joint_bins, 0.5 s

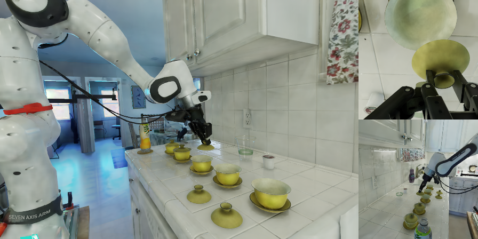R joints -11 -4 7 -138 7 157 -10, 581 -38 119, 39 0 -92, -1 100 0, 29. Camera 149 -623 280, 47 88 -9, 88 -47 -5

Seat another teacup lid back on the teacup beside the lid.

129 113 120 109 136 132 114 0
